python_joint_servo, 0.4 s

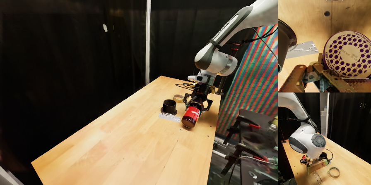R joints -3 14 2 -143 56 142 -141, 436 84 55, -1 53 -85, -100 -1 1, 70. Camera 350 660 472, 56 -67 -49, -77 -64 -1
arm.servo_j([-0.044, 0.241, 0.042, -2.489, 0.985, 2.472, -2.462])
arm.gripper.move(0.070)

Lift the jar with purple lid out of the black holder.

arm.servo_j([-0.192, 0.388, 0.041, -2.388, 1.113, 2.221, -2.699])
arm.gripper.move(0.030)
